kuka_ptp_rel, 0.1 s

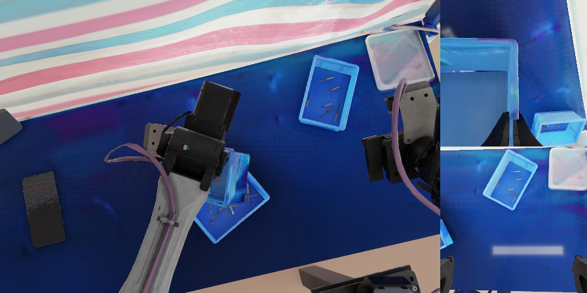R joints -13 74 90 -80 -6 -12, 270 -273 313, 45 0 -89, 1 -100 0, 90. L joints -33 110 107 -75 -4 -102, 347 18 208, 21 -6 -98, 91 -35 22, 2. Camera 190 27 1122, 16 -4 -99, -24 -97 0

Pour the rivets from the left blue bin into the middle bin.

L: PTP_REL {A1 1.15, A2 1.07, A3 0.59, A4 -0.24, A5 -2.16, A6 0.98}
L: GRIP(0.0)
